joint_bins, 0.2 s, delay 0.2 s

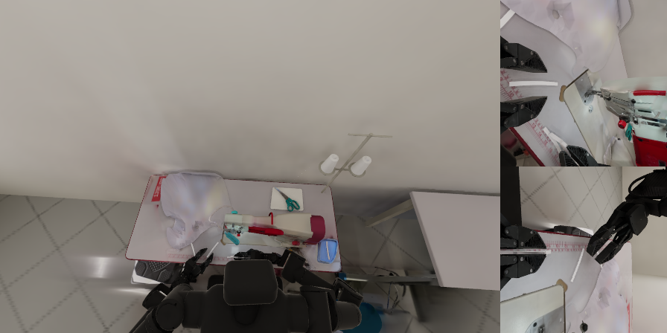R joints 0 -46 52 -123 -7 20 30, 203 61 43, 2 84 -54, 100 -3 0, 9. L joints 68 41 6 -128 18 -2 -6, 212 220 52, 72 -44 -54, -52 -85 0, 40. Camera 79 4 1325, 48 1 -88, 5 -100 2

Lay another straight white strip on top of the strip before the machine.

128 129 129 133 129 124 128 0 128 128 128 128 128 128 128 95
